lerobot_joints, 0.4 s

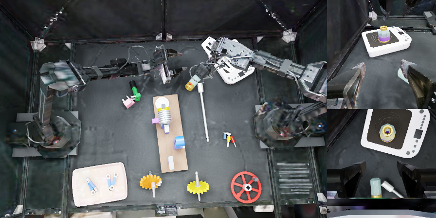R joints -35 2 16 -19 72 -69, 259 -217 147, 24 -17 -96, -73 -68 -6, 55. L joints 34 31 18 31 -43 -17, 268 -68 114, 22 -96 -17, -97 -22 -3, 53. Camera -158 24 1053, 23 -1 -97, -4 -100 0
{"right_j1.pos": -35.1, "right_j2.pos": 2.3, "right_j3.pos": 16.4, "right_j4.pos": -18.7, "right_j5.pos": 71.7, "right_j6.pos": -69.0, "right_grip.pos": 99, "left_j1.pos": 33.6, "left_j2.pos": 31.2, "left_j3.pos": 17.8, "left_j4.pos": 31.2, "left_j5.pos": -43.2, "left_j6.pos": -17.1, "left_grip.pos": 97}

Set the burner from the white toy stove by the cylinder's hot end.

{"right_j1.pos": -42.2, "right_j2.pos": 5.7, "right_j3.pos": 15.9, "right_j4.pos": -17.2, "right_j5.pos": 71.5, "right_j6.pos": -67.1, "right_grip.pos": 100, "left_j1.pos": 32.9, "left_j2.pos": 31.2, "left_j3.pos": 16.7, "left_j4.pos": 31.4, "left_j5.pos": -43.0, "left_j6.pos": -17.2, "left_grip.pos": 99}
